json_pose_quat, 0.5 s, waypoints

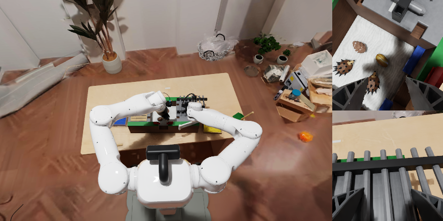R 548 -200 136, 67 -10 -73, -15 -99 -1, 65. L 470 -7 141, 17 -19 -97, -88 -47 -6, 48. Camera -173 -20 1273, 52 0 -86, -4 -100 -2
{"right": {"position": [0.548, -0.200, 0.136], "rotation": [0.024, 0.928, -0.069, 0.364], "gripper": 0.065}, "left": {"position": [0.470, -0.007, 0.141], "rotation": [0.037, 0.849, -0.513, 0.121], "gripper": 0.048}}

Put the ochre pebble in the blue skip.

{"right": {"rotation": [0.024, 0.928, -0.070, 0.364], "gripper": 0.047}, "left": {"position": [0.490, -0.015, 0.113], "rotation": [0.036, 0.670, -0.739, 0.057]}}
